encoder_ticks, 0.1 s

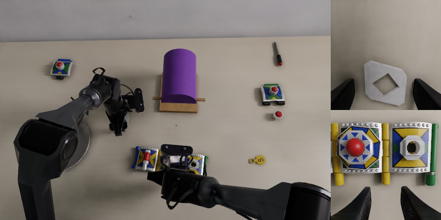R joints 62 106 -60 -20 48 90, 171 -18 67, 25 -5 -97, -14 -99 1, 35. L joints -18 125 -80 -2 52 65, 380 177 13, 0 -1 -100, -99 -16 0, 67. Camera 10 -1 872, 43 3 -90, 1 -100 -3
2751,3249,1370,1826,2598,3070,35,1844,3471,1133,2023,2635,2784,67

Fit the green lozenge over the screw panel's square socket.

2751,3249,1370,1826,2598,3070,35,1842,3477,1124,2026,2643,2781,27
